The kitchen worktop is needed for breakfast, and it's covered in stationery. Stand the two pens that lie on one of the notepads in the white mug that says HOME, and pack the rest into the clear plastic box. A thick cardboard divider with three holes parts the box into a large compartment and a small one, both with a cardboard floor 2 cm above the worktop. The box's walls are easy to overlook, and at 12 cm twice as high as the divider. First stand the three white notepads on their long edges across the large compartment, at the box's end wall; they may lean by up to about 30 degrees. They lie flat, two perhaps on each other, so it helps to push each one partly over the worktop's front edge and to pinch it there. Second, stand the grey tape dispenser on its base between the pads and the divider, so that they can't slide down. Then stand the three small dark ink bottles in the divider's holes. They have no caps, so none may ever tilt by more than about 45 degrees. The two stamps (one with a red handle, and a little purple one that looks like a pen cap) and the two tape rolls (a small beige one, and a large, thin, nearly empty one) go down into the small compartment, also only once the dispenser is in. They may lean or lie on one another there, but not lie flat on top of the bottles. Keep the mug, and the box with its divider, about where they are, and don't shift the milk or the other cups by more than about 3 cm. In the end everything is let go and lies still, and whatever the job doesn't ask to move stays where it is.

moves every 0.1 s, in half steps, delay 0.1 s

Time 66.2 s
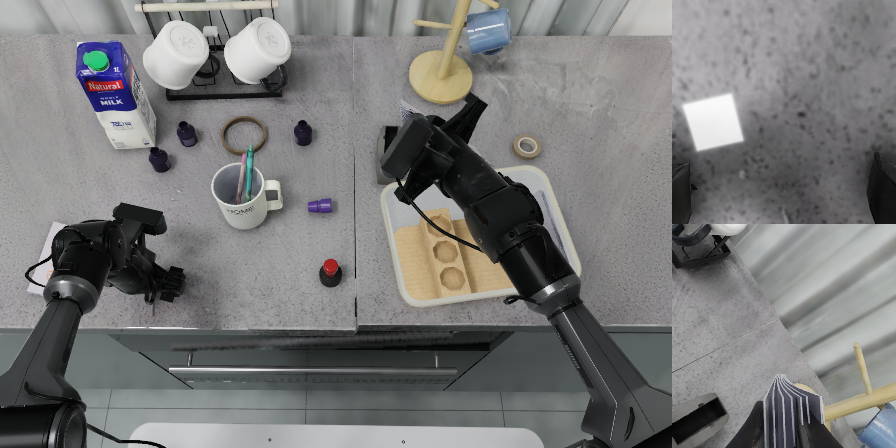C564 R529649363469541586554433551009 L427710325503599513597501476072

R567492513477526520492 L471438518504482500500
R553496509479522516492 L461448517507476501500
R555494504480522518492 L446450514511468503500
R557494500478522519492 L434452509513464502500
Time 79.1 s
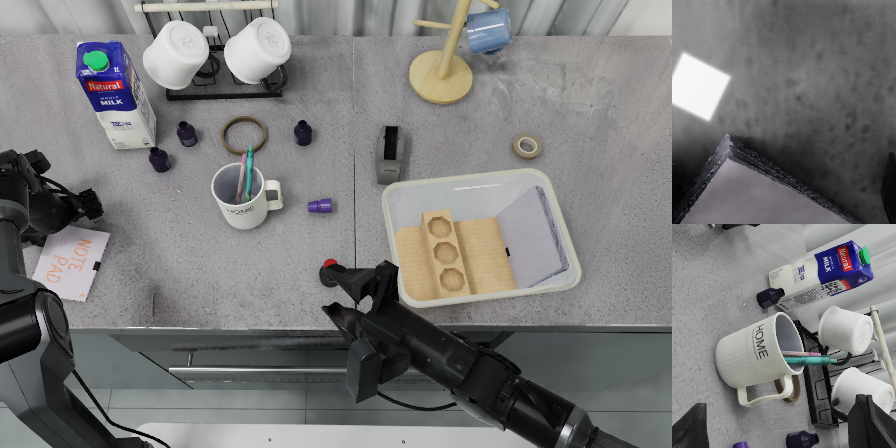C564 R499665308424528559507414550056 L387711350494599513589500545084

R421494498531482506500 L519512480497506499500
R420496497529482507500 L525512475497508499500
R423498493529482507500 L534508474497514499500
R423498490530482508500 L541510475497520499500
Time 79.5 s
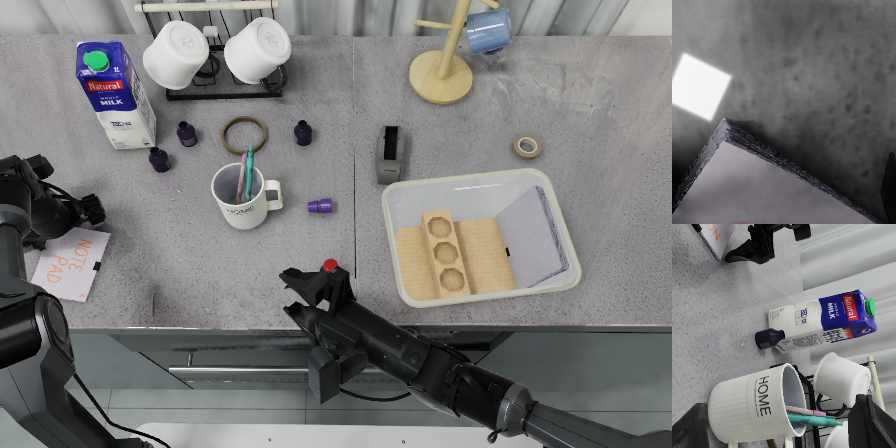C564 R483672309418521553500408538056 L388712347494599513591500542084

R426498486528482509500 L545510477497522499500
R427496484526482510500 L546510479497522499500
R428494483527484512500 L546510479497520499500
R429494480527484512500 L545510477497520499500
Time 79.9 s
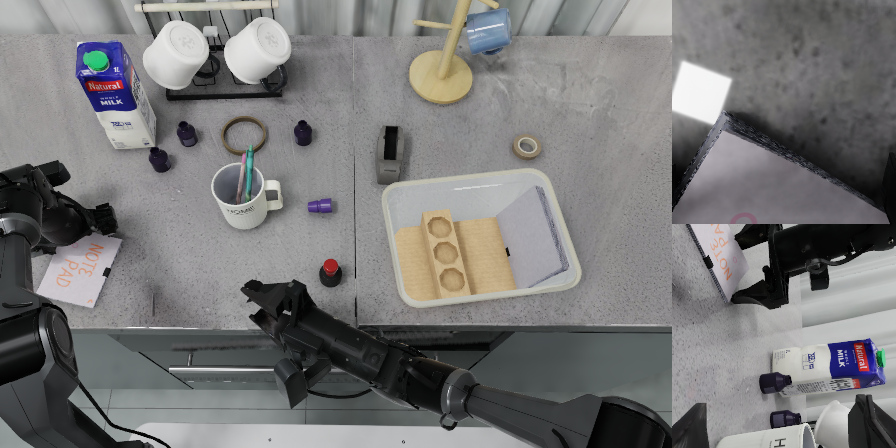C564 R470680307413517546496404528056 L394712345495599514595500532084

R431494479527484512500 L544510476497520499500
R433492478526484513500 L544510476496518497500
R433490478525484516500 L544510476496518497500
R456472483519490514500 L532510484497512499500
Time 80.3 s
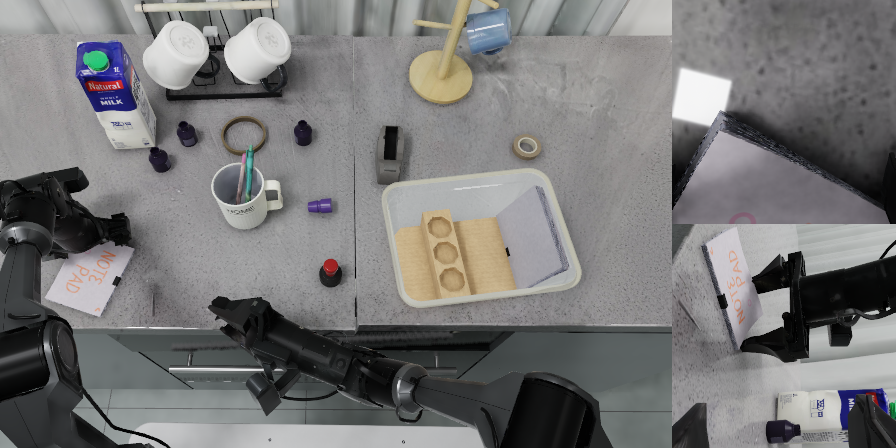C564 R457690305409513539494402519056 L401712342496599514597500523084

R458470482520490516500 L530510483497512499500
R453472481520490516500 L533510481497514499500
R442482478523488517500 L537512477497516499500
R460468481518492515500 L530512481497512499500
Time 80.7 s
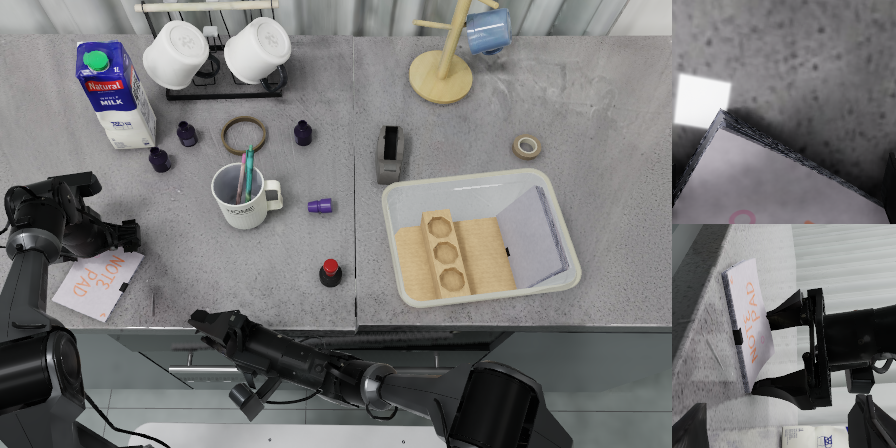C564 R449698302407510534494401513056 L405712339497599514599501516084

R460468479519492517500 L530512481496512497500
R456470479517490518500 L531514478495512498500
R446478477520490519500 L538514474495516498500
R463462484516492516500 L529514479495512498500
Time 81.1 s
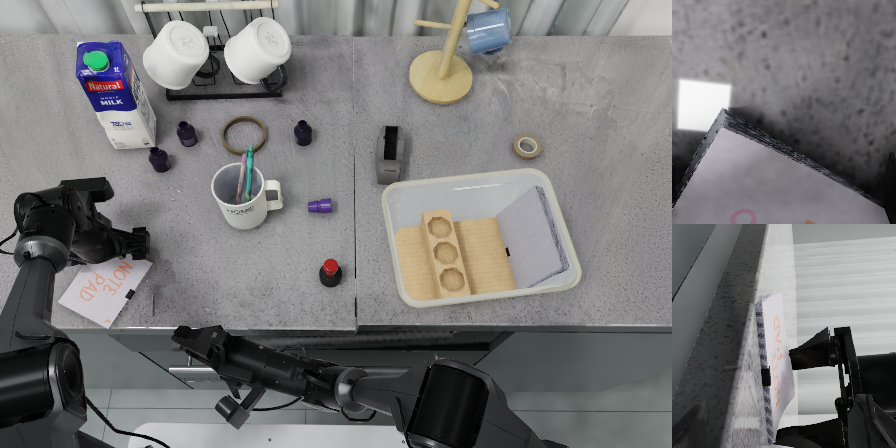C564 R442705299405508530494400508056 L409712337498599514600501510084

R464462481516492516500 L534514474497514499500
R460466479514492517500 L541514468497518499500
R469452485512494518500 L551514460495522498500
R482436492512496516500 L553516456495524498500
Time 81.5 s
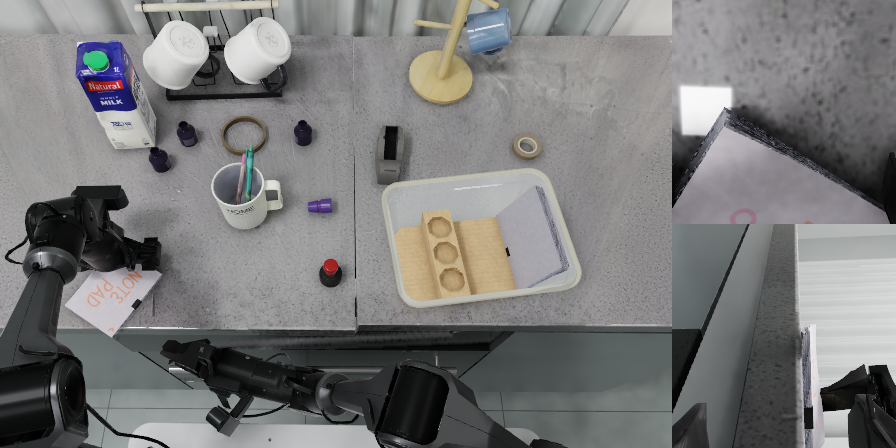C564 R435716296404507525494400504056 L415712333499599515600501500084

R491418496510498517500 L553516455495524498500
R495406498510498517500 L549518452495524498500
R495408498510500517500 L546518451495522498500
R496410500510500517500 L543518453495520498500
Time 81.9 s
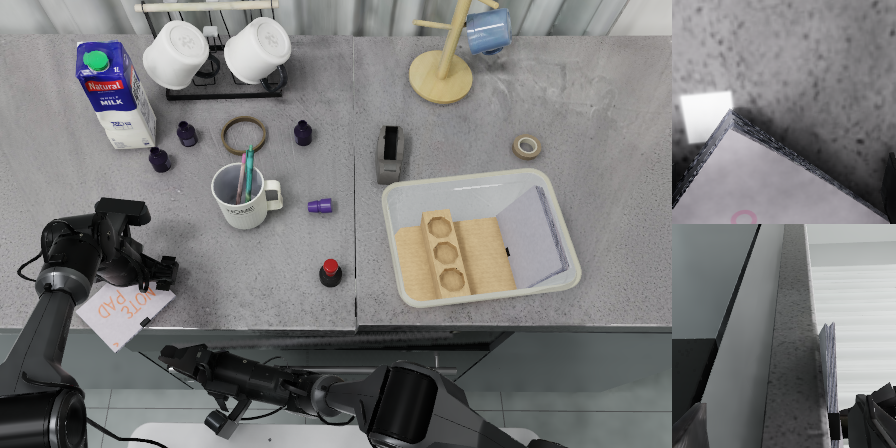C564 R434718295403507524494400503056 L423711327501599515599501487084

R496416500509500516500 L529518466493514499500
R498430501505500513500 L516518480493508499500
R498456501502500508500 L508496493490502499500
R500482500 L505474502486502499500
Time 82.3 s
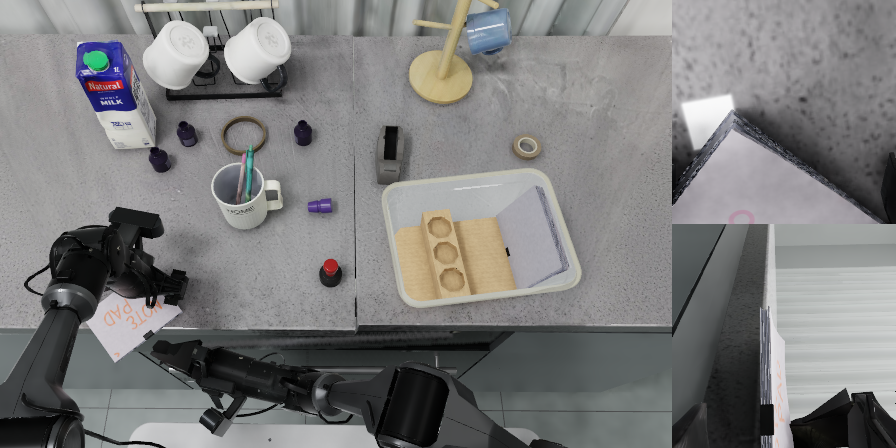C564 R433709295403500524500400500056 L427711323502599515598501480084

L489452513493492499500
L471446518500484500500
L462456519504478500500
L444462515507470501500
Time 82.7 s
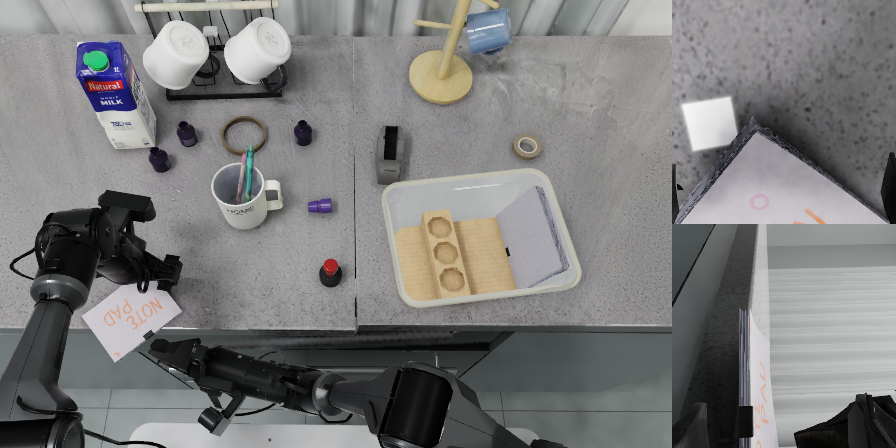C564 R433707295403498524501400499056 L425702326502599516599501483084

L433462512508466502500
L440474508505470502500
L438472505506470503500
L435466502508468502500
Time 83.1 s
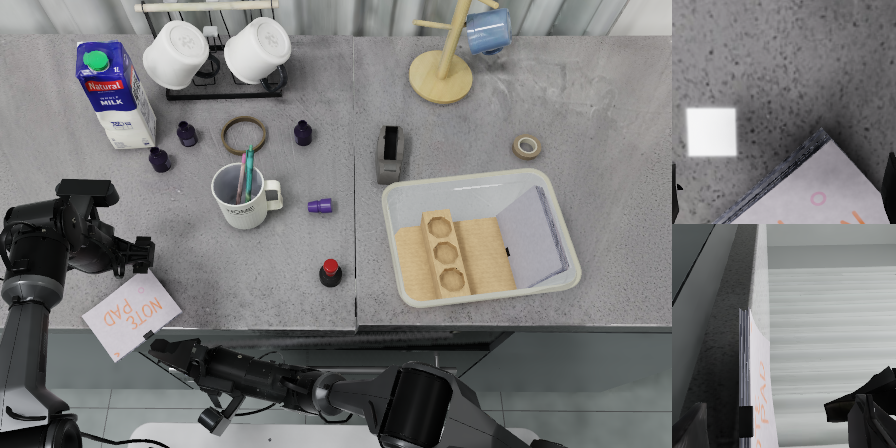C564 R433707295403498524501400499056 L416694329498597523600502499084

L439468502508472502500
L436464499511470503500
L431462500512470505500
L436464499511470503500
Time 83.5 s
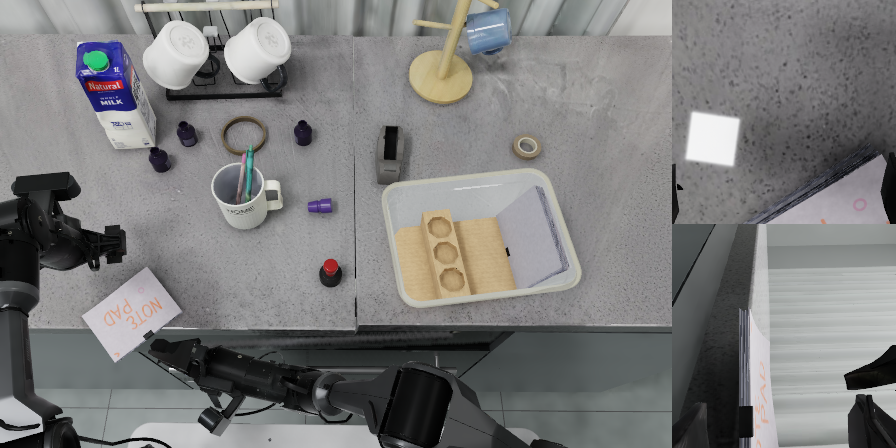C564 R433707295403498524501400499056 L408688329493596528599503513084

L432464497512468505500
L426464491512466505500
L435470490511470503500
L437474490511472503500
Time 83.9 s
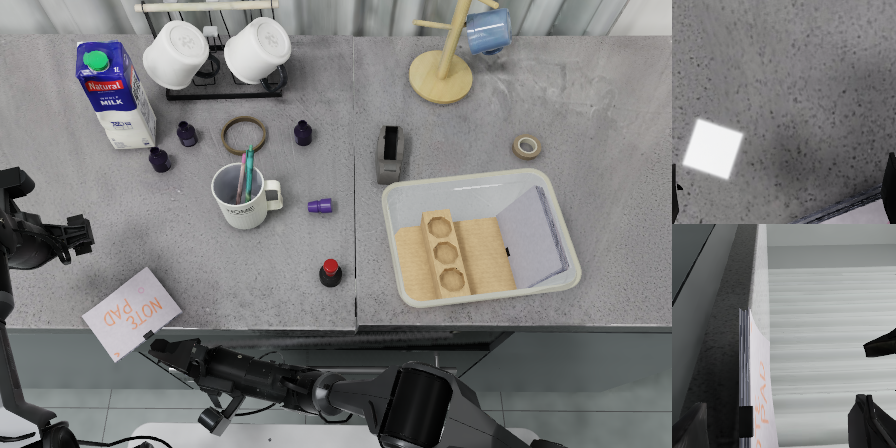C564 R433707295403498524501400499056 L398681328487593534595503530084

L443482488509476504500
L447486491509476504500
L451488495507480505500
L462492501507486505500
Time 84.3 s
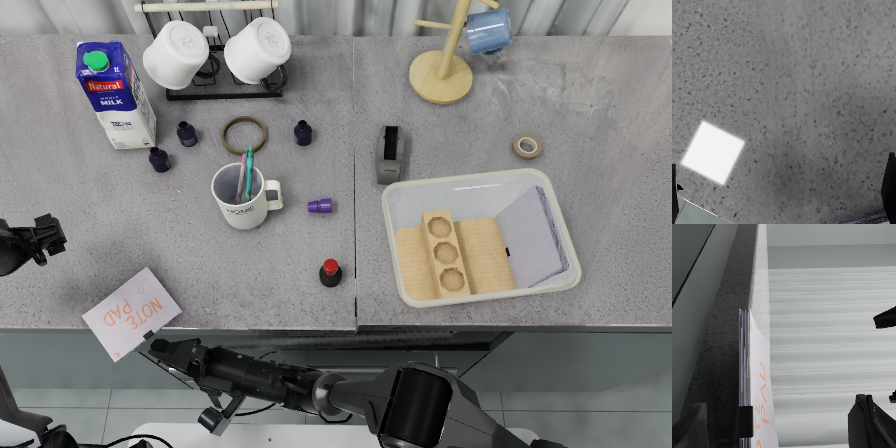C564 R433707295403498524501400499056 L390676324480591536590502544084

L464494502507488505500
L467498502507488505500
L469500501505488504500
L470502500505490504500
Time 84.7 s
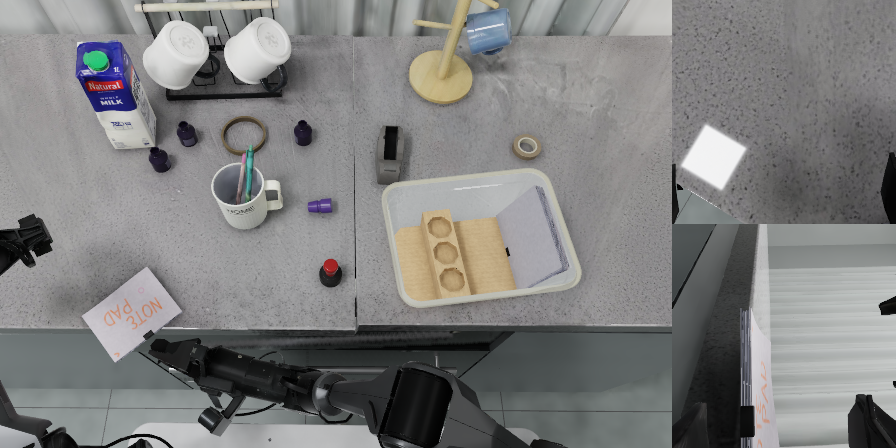C564 R433707295403499524501400499056 L386675323477590538587502549084

L469506499502490503500
L469506499504490503500
L473508501502492503500
L480508505502494503500
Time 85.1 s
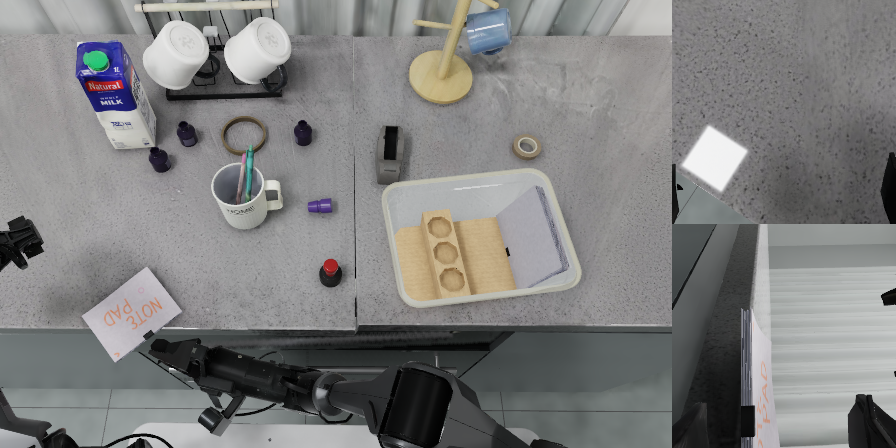C564 R433707295403499524501400499056 L383674321475589538585502553084

L483510507
L484510509
L484510509
L484510509
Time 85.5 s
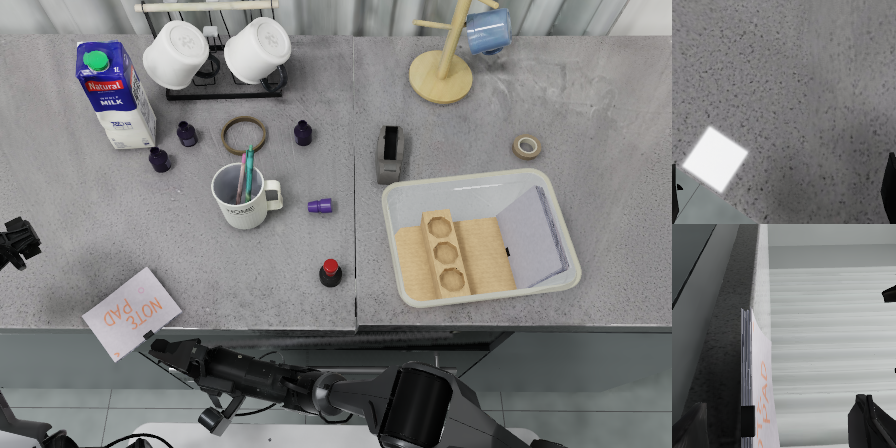C564 R433707295403499524501400499056 L383673321474589538584502554084

L486510508
L491510508
L494510506
L497508504
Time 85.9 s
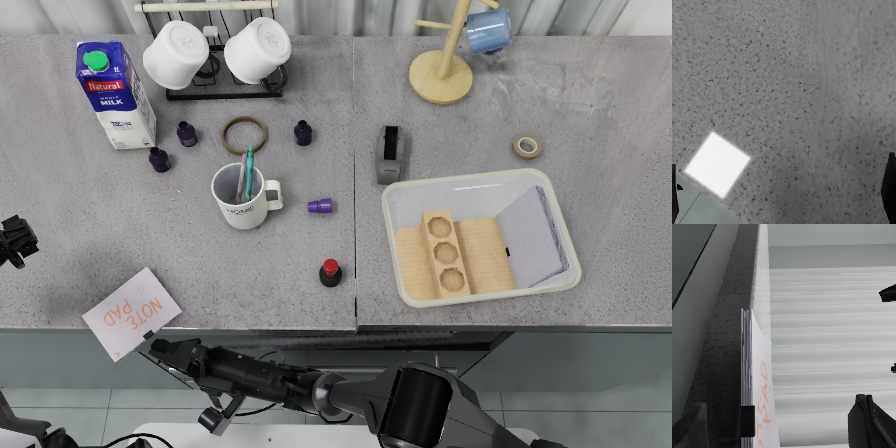C564 R433707295403499524501400499056 L381674322472588539584503555084

hold
hold
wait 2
R479508507
R460516515498498497500
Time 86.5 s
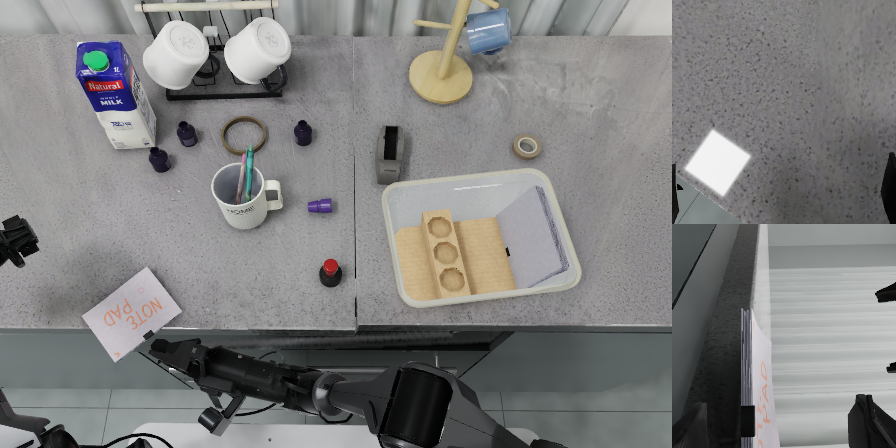C564 R433707295403499524501400499056 L381675322472588538584503555084

R443516521
R438518521
R442512519
R444504518
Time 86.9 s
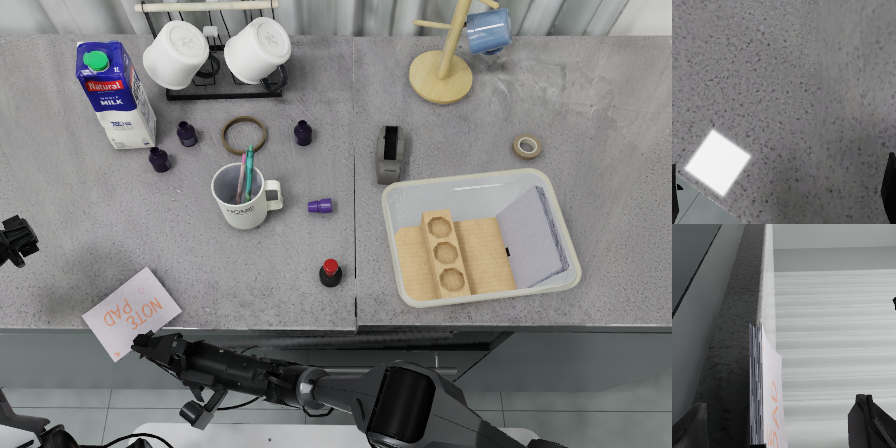C564 R425709298403500523500400500056 L381675322472588538584503555084

R448494513502500503500
R449484510503500505500
R467486507
R481490504
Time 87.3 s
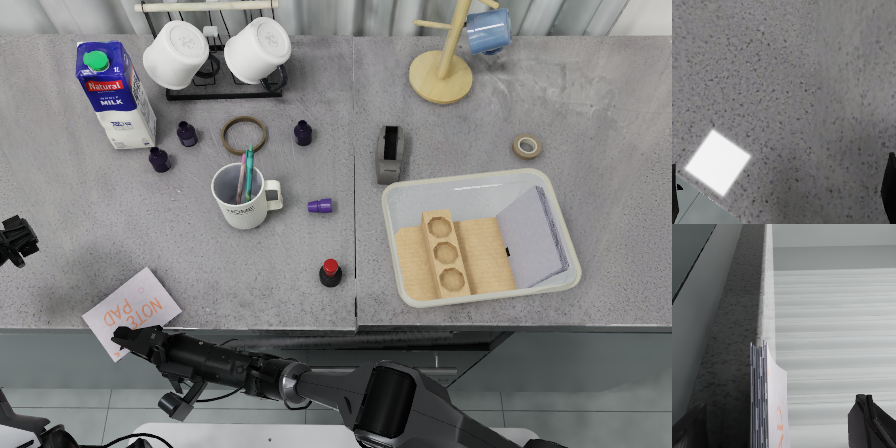C564 R417710301403499524501400500056 L381675322472588538584503555084

R493492499501500502460
R496492500501500502460
R496490500502500503460
R496490500502500503476
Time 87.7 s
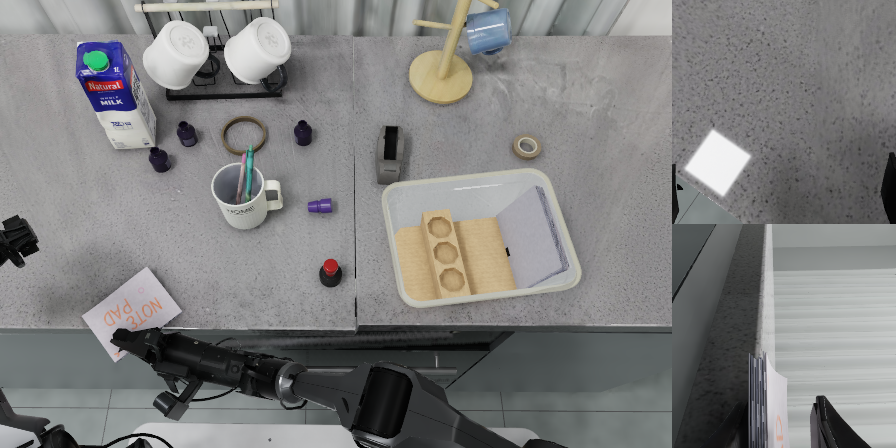C564 R416710301403500524500400499016 L381675322472588538584503555084

R498490501502500503492
R497490499501498502494
R498490501501500502494
R499490498501500502494
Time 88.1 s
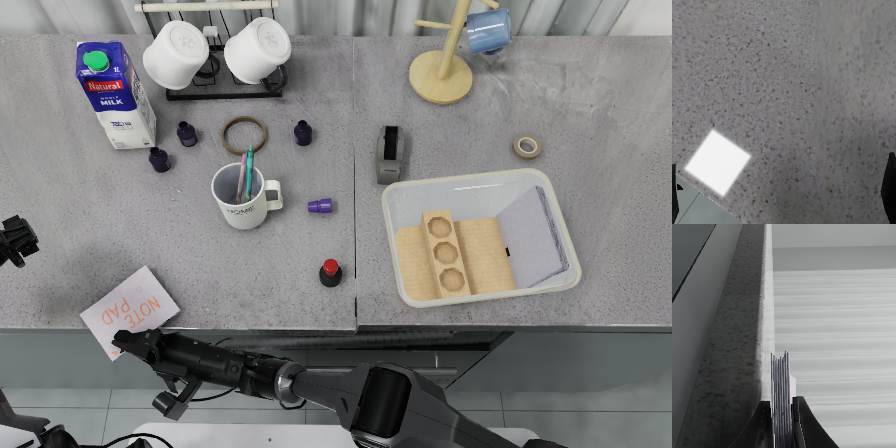C564 R415710301403499524501400500007 L381675322472588538584503555084

R508470498
R517446497499500498494
R525422495
R527408494501500502494
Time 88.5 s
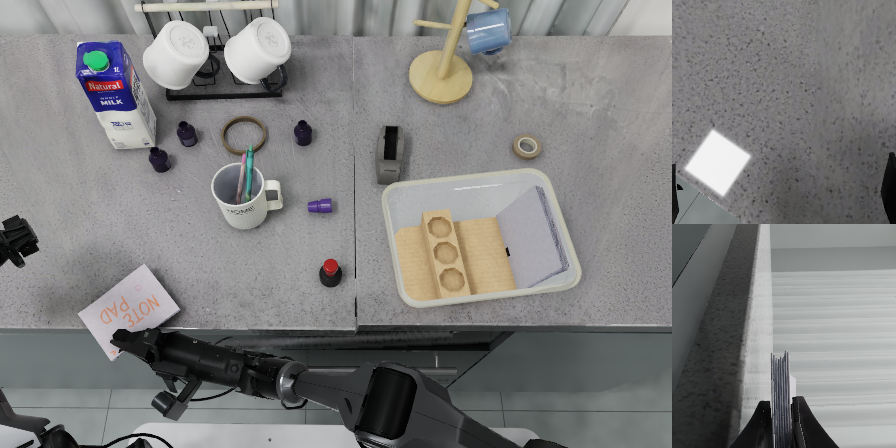C564 R416705301403500523500400500007 L381675322472588538584503555084

R519436494
R511470496
R506500499
R504510500
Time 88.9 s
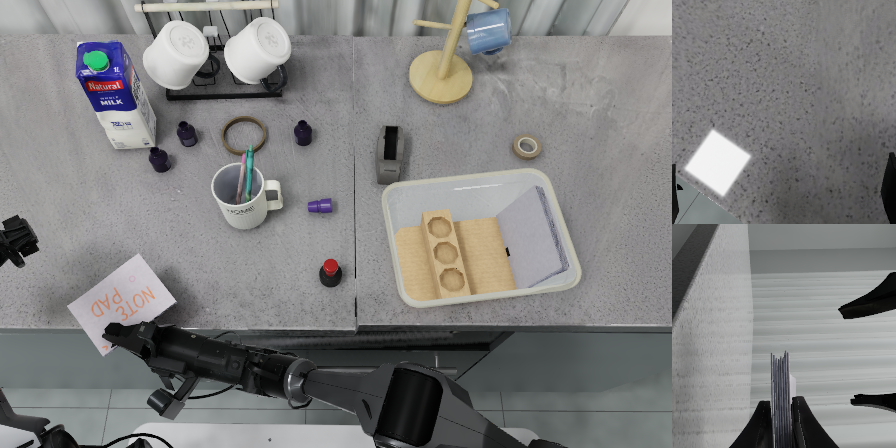C564 R418694300403496523503400499007 L381675322472588538584503555084

R504508500
R502506499
hold
hold
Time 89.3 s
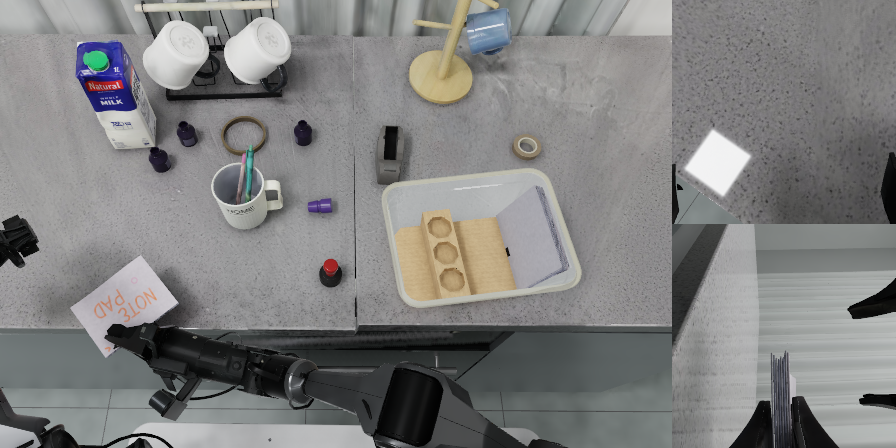C564 R419695299403498523501400499007 L381675322472588538584503555084

hold
hold
R501474511500502500494
R500450521499506498494
R504430537495510498494
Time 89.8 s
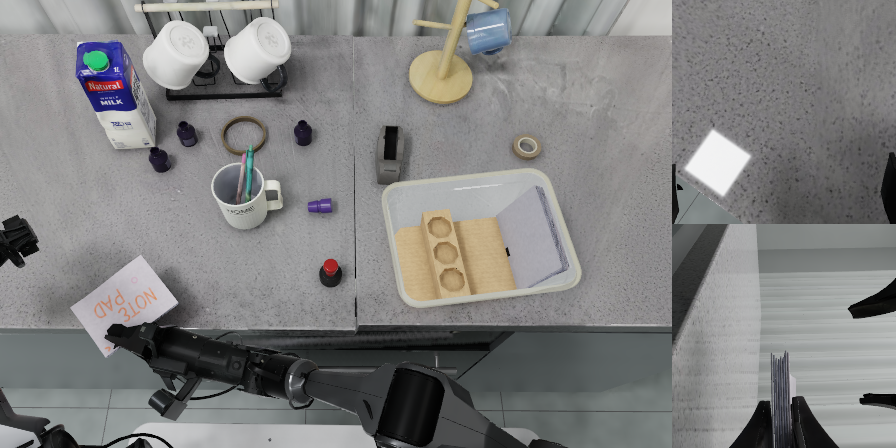C564 R419694300403500523500400499007 L381675322472588538584503555084

R510418551494512501494
R519418563492516502494
R528428571488518502494
R533438575485518502494
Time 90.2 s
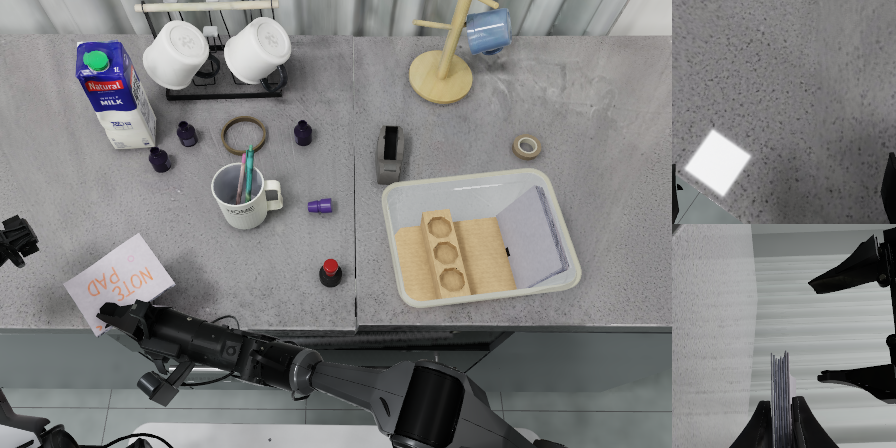C564 R420683305404501529500400502007 L381675322472588538584503555084

R538444580482520501494
R531458563487516501494
R535462563488516502494
R541464564485516502494
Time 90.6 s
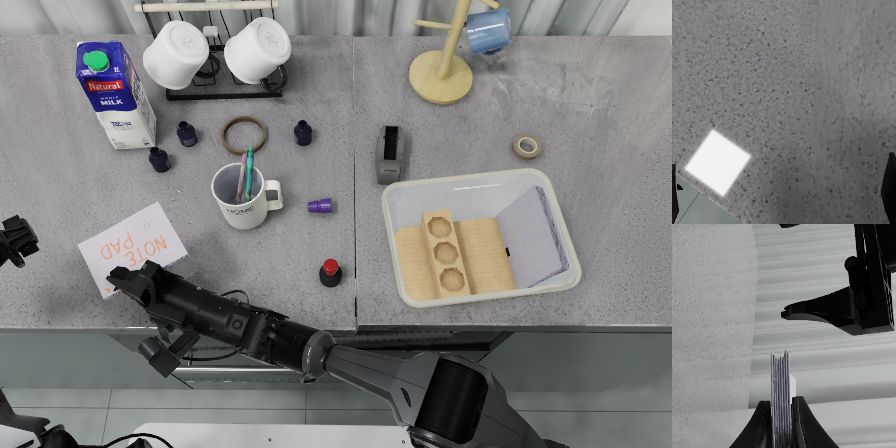C564 R425675315407504537499400509007 L381675322472588538584503555084

R548462574480518502494
R540470563483516503494
R541470562484516504494 L517498514500508500500
R547472563483518503494 L533498527502514499500
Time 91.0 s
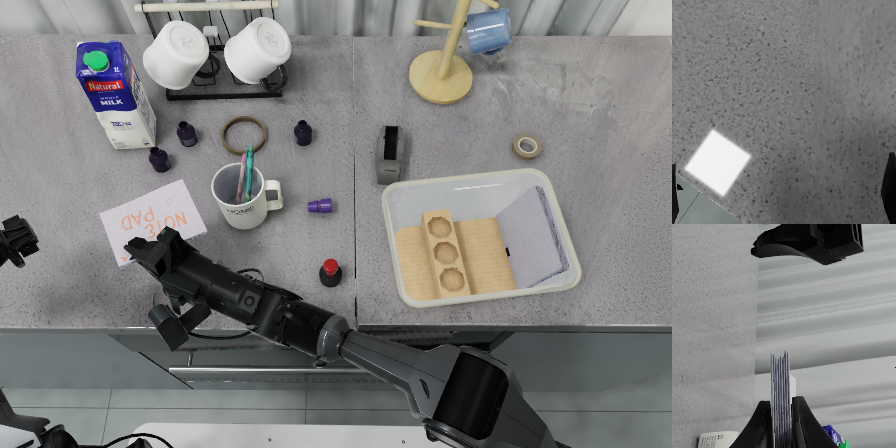C564 R431670324411507544501402518007 L381675322472588538584503555084

R555472570480520502494 L545498539503520501500
R547476559485516502494 L536496532503516501500
R550478557483516503494 L537488546505518502505
R555480557483518503494 L543482561505522502505
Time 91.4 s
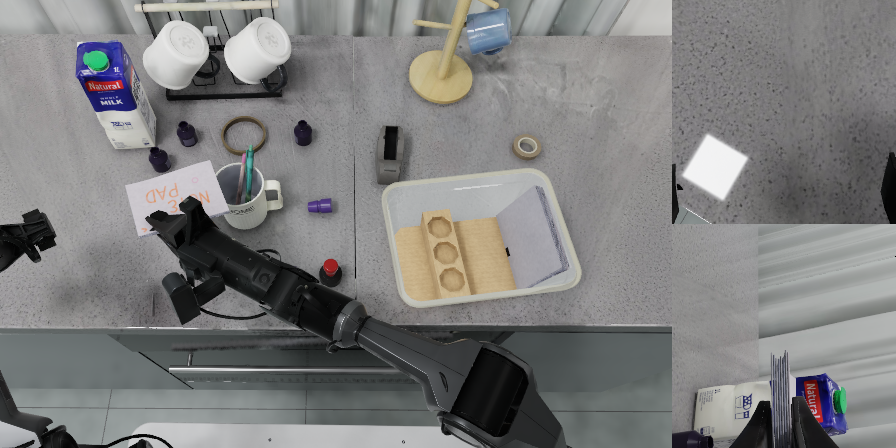C564 R439666333415512551503403526007 L387675326476588540588503548085

R563480563480520502494 L553476574508526502500
R551486554485516502494 L542478559508522502500
R554490552483516503494 L544478558507520501500
R560490554480518505494 L546474566508520502500
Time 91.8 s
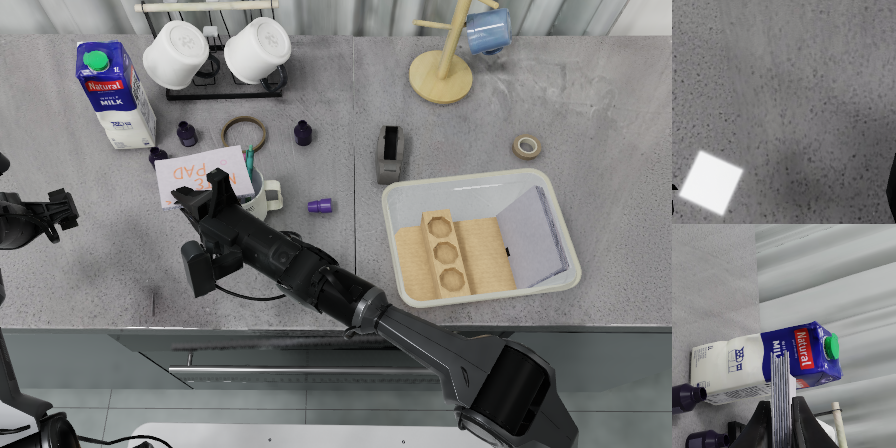C564 R448662341420516558507406535007 L393674336480588544593503538088

R571490557479520503494 L555470574510524501500
R556496547482516501494 L543474556507518501500
R559502545480516502494 L544474553507518501500
R564504544479518503494 L550472557509520500500
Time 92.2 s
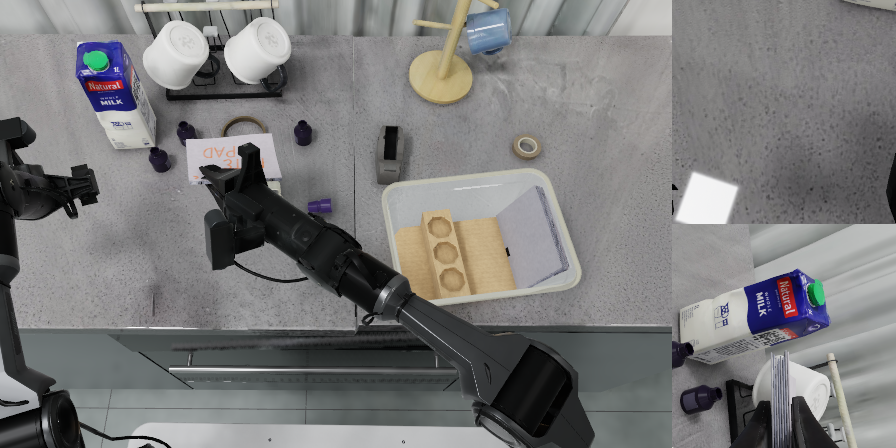C564 R457658347425520564512410542007 L400672346484586548596502528088

R574504550474520503494 L561468564509522500500
R560506542480516502494 L551472550507518501500
R561508539479516503494 L552472549509518500500
R564508537479518503494 L556470551509520500500
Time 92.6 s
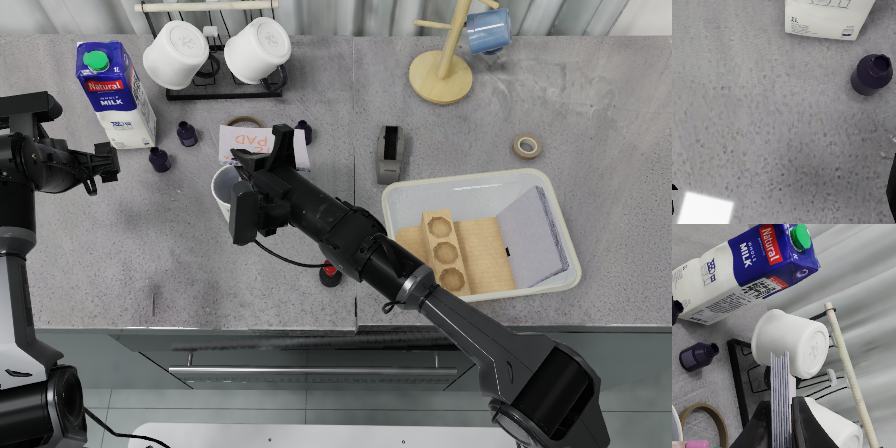C564 R468656353431525568519416550007 L407670356488585551598502520088

R574510539477520504494 L565466560512522500500
R560512533480518502494 L555468545510518501500
R561516530480518502494 L558470543510518501505
R565520530479518503494 L564470544511518499505
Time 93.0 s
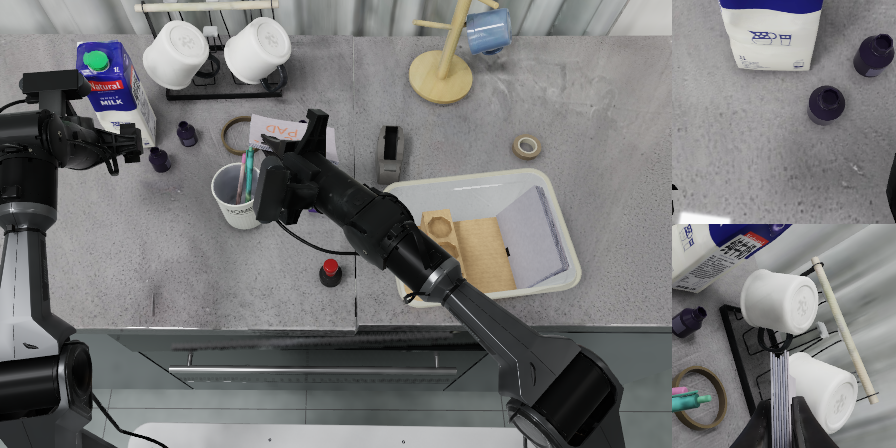C564 R478654357437530572527422556007 L415669365493584553599502511089

R575518531475520505494 L572468551513520499500
R560520529479516503494 L560468537511516499500
R559522524477516504494 L562470537511518499500
R562522520476518506494 L569474537511518499500
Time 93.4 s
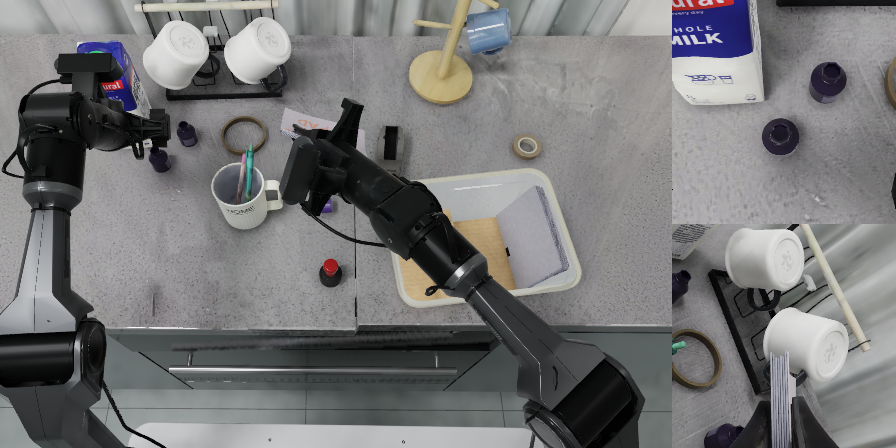C564 R489653360443535574534428560007 L424670374497583555600502503093

R572522522474522507494 L579476543512520498500
R557524521478518506494 L565474530512516498500
R558526518477518504494 L562476529512516498500
R562530516475518505494 L567480534512516498500
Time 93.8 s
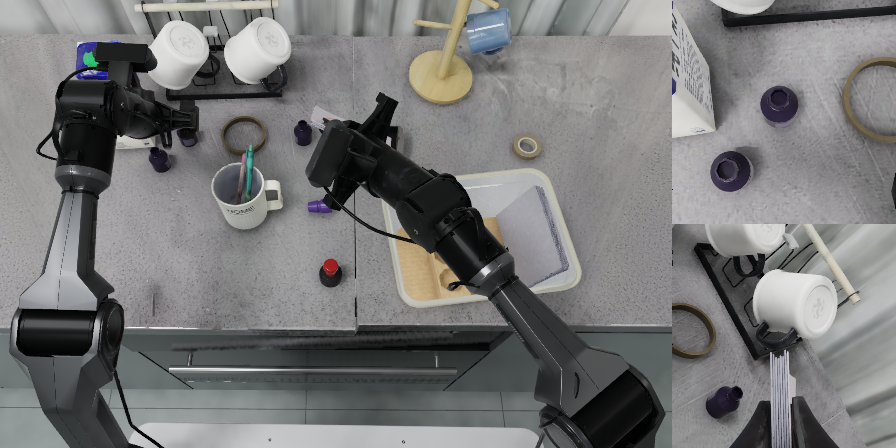C564 R499651361448539576544436563007 L433673380502583555600501495093

R571530516473520506494 L575482540512518498500
R554530515478516506494 L565476530512516498500
R554532511476516506494 L560484526512514498500
R557534507474518507494 L558490525512514498500
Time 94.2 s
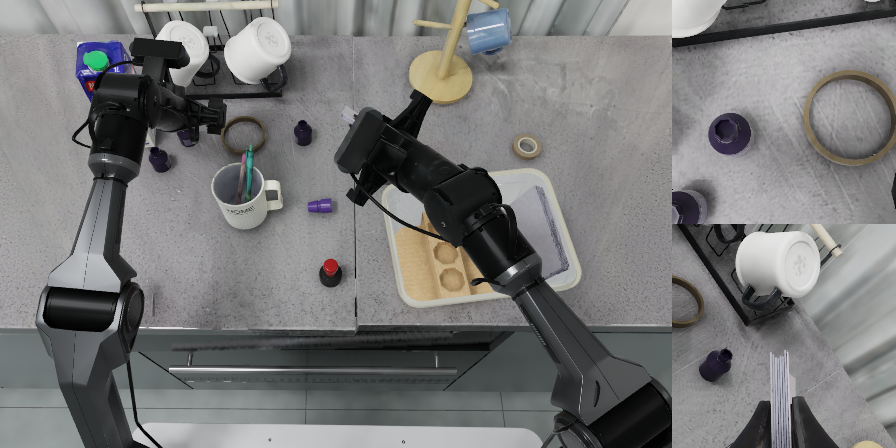C564 R510650361454544577552443564007 L443679387506584555599501488093

R566534507471522509494 L563498531512514498500
R551534508476518506494 L553486525512512498500
R551536506474518507494 L546492520511510496506
R555538504473518508494 L539498520510510497506
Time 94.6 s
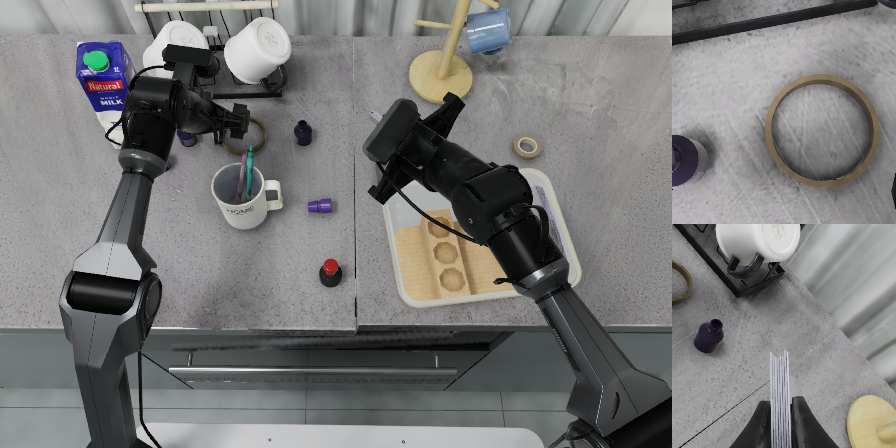C564 R519649360459548577561452563007 L450688391509585552598501482094

R563540502469520510494 L539510524510510497500
R546540504474516507494 L532498516508508498500
R552542498471520509494 L529498511507506496500
R565544493466524512494 L527498508505506497500
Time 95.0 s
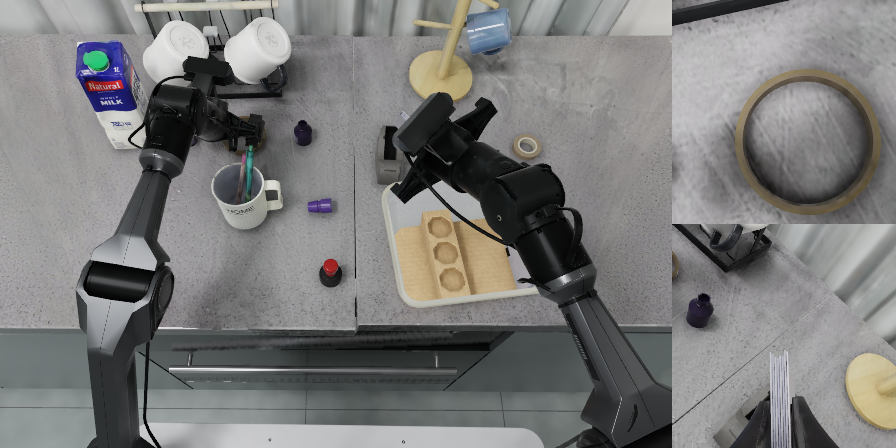C564 R528649359463553576570461560007 L454699394510587549598501480098

R560544496469522510494 L523484508507506496500
R563546490467524514494 L520468503510504497500
R566548486464526518494 L514448501513504495500
R552548491468522513494 L514434501516504496500
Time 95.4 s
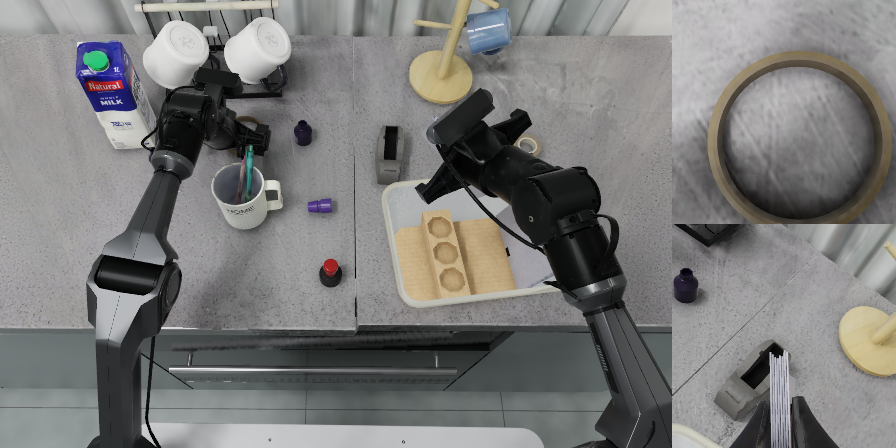C564 R539649355469558575579473554007 L456707395510588546598500479098

R553550489465524515494 L512432500514504497500
R558552486462526519494 L511432499513504495500
R568558482457532522494 L511432499513504495500
R570560482458534523494 L511436499511502496500
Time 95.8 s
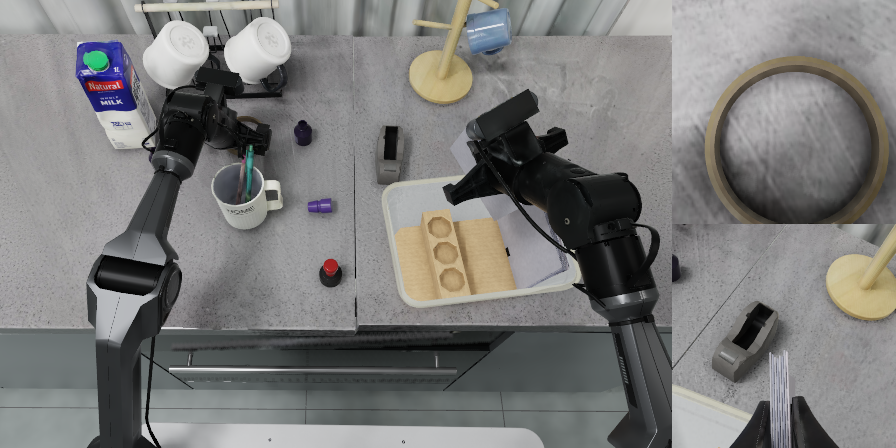C564 R549649351473564572588486545007 L456706395510588547598500478098

R565566484456534524494 L506450499510502497500
R563570490457534526494 L503472498
R560578492459532525494 L501492497
R558582493459530525494
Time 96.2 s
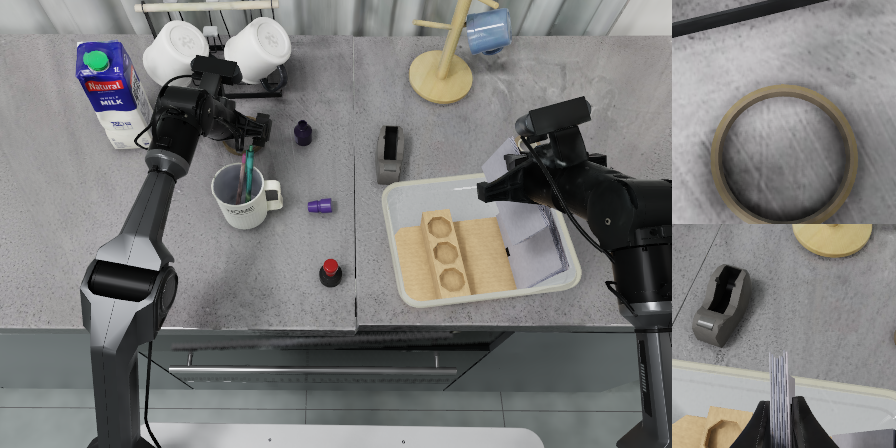C564 R561651346479570568596503527007 L457698395512585551597500477098

R547600506470522519494 L500506500
R537616516478516514494 L500506500
R521606521485508511494 L500506500
R519606522488502507494 L500504500
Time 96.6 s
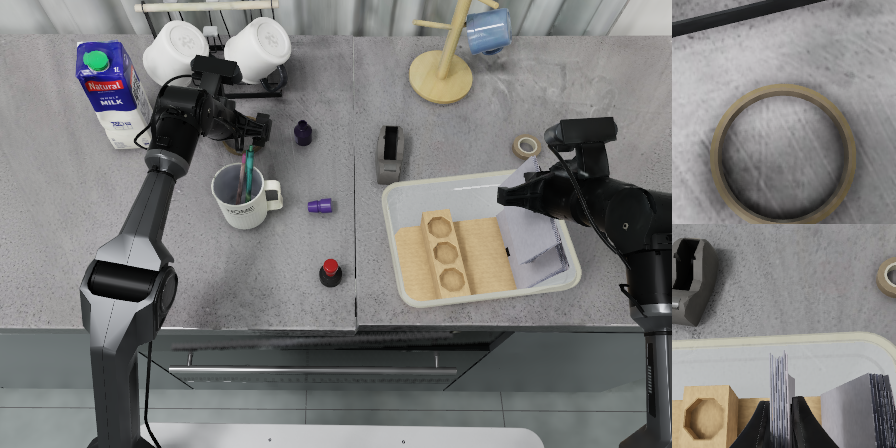C564 R569661344482575564598512514007 L457698395512585551597500477098

R518606515489498504494 L500504500
R516606512488498502494 L500504500
R515604510486498503494 L500504500
R512594509484500504494
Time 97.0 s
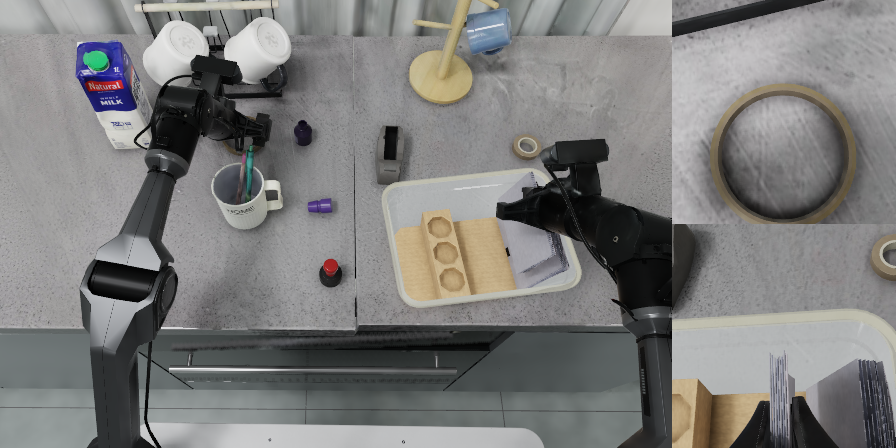C564 R572672345482574564598512514007 L457698395512585551597500477098

R511586508485500506494
R508578507483502507494
R506570506483500507494
R503566505482500508494
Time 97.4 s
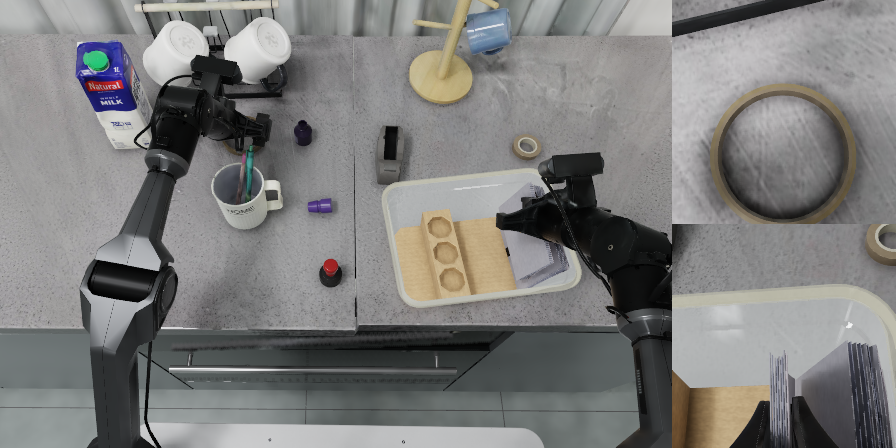C564 R574678345482574564598511514007 L457698395512585551597500477098

R502566503482500508494
R500568504480502509494
R499570503480502509494
R501572502480502509494
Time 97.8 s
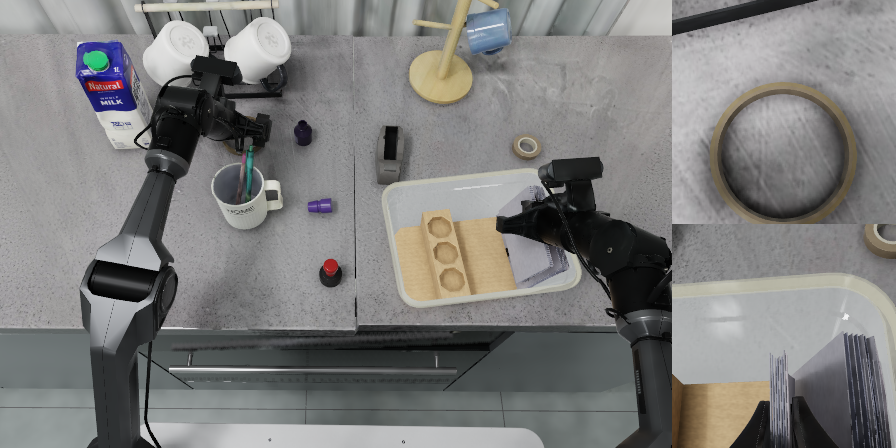C564 R574680344483575564598511513007 L457698395512585551597500477098

R501572502480500509494
R499566503480500509494
R498560505480500509494
R498556505482500508494
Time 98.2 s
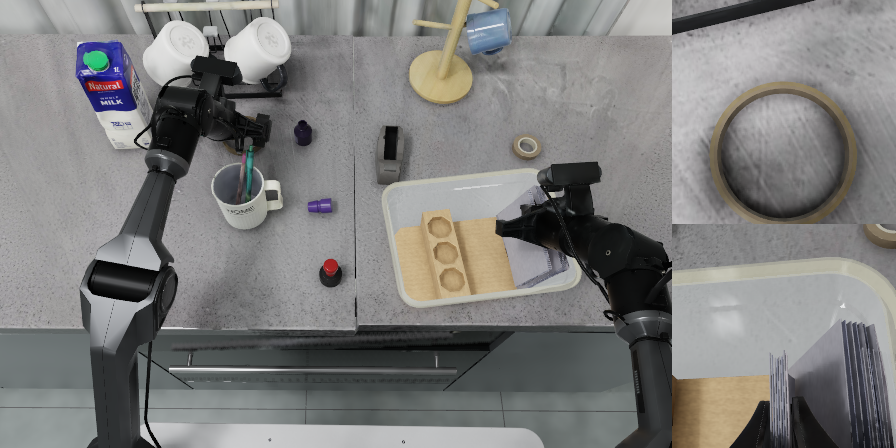C564 R575683344482575564598512513007 L457698395512585551597500477098

R497556504482500508494
R497554504482500508494
R497554504482500508494
R497548502483500507494
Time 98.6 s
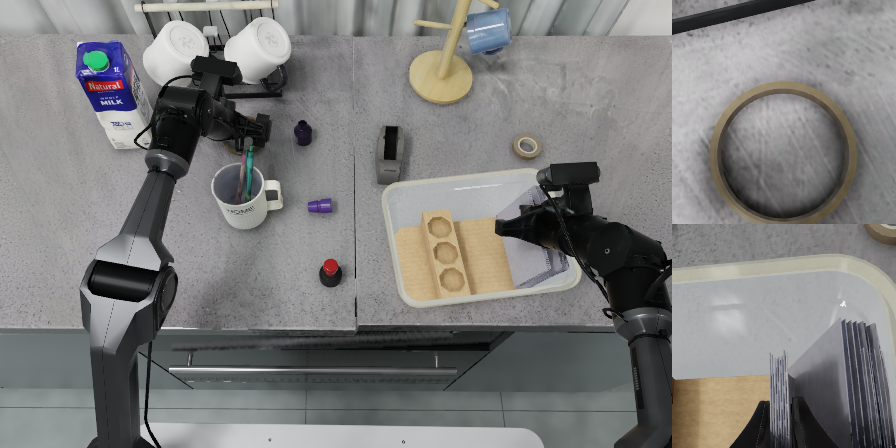C564 R575684345482576563598513512007 L457698395512585551597500477098

R497534499487500505494
R496520497490498503494
R497510495
R500508496
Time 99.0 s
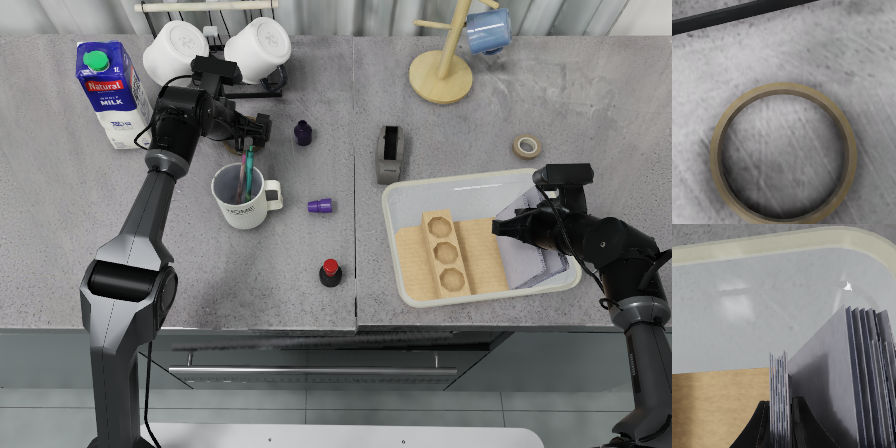C564 R574689345480578559598516511007 L457698395512585551597500477098

R501504497
R501504497
hold
hold
